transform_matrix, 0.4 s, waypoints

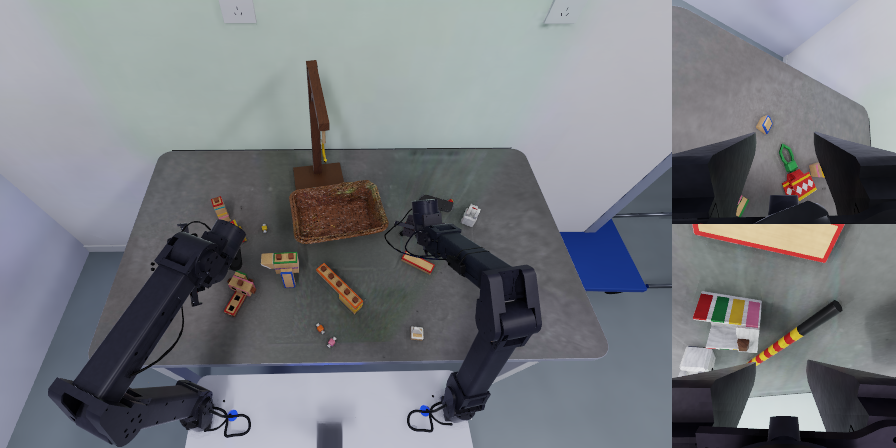R 468 -290 86, 62 -22 -76, 33 94 0, 42. L 273 328 264, 40 65 -65, 80 10 59, 46. Camera -92 -8 955, 56 -2 -83, -3 -100 1
right matrix: -0.713 0.331 0.619 0.468 0.250 0.944 -0.217 -0.290 -0.656 0.000 -0.755 0.086; gripper: 0.042
left matrix: -0.448 0.799 0.400 0.273 0.757 0.101 0.646 0.328 0.476 0.592 -0.650 0.264; gripper: 0.046

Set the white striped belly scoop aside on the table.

right matrix: -0.628 0.487 0.607 0.467 0.350 0.873 -0.339 -0.325 -0.695 0.000 -0.719 0.067; gripper: 0.041
left matrix: -0.449 0.799 0.400 0.273 0.755 0.100 0.648 0.328 0.478 0.593 -0.649 0.265
